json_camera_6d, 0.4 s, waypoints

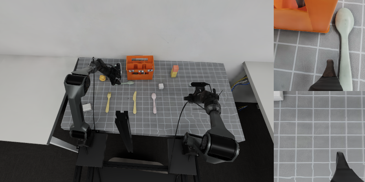R 340 46 894, 1 8 100, 100 2 -1, 34. L -129 -77 1066, 48 39 78, 9 87 -49, 48. Camera 941, 1 -49 -87
{"right": {"position": [0.340, 0.046, 0.894], "rotation": [0.018, -0.997, 0.078, 1.000, 0.017, -0.011], "gripper": 0.034}, "left": {"position": [-0.129, -0.077, 1.066], "rotation": [0.872, -0.304, -0.384, 0.088, 0.868, -0.488], "gripper": 0.048}}

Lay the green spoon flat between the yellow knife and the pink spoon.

{"right": {"position": [0.340, 0.046, 0.894], "rotation": [0.017, -0.997, 0.079, 1.000, 0.016, -0.013], "gripper": 0.033}, "left": {"position": [-0.127, -0.060, 1.093], "rotation": [0.865, -0.315, -0.391, 0.095, 0.868, -0.488], "gripper": 0.049}}
